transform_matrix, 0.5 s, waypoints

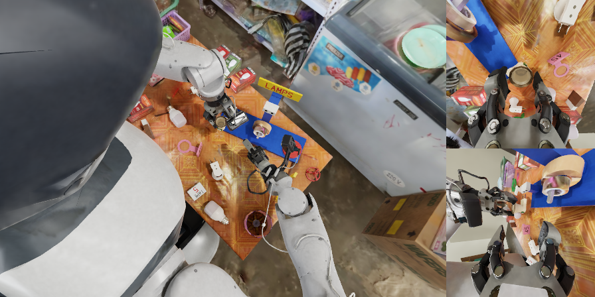R 362 -77 142, 26 90 -34, 23 -40 -89, 73. L 364 64 117, -4 -28 -96, -99 16 -1, 48. Camera 128 -177 925, 20 19 -96, 71 -71 1
right matrix: 0.939 0.227 0.257 0.362 -0.151 -0.402 0.903 -0.077 0.308 -0.887 -0.343 0.142; gripper: 0.073
left matrix: -0.156 -0.987 -0.041 0.364 -0.945 0.161 -0.285 0.064 0.287 -0.006 -0.958 0.117; gripper: 0.048

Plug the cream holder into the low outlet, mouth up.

right matrix: 0.936 0.232 0.267 0.367 -0.155 -0.409 0.899 -0.084 0.317 -0.883 -0.346 0.142; gripper: 0.074
left matrix: -0.159 -0.986 -0.043 0.366 -0.947 0.165 -0.276 0.062 0.280 -0.004 -0.960 0.115; gripper: 0.006
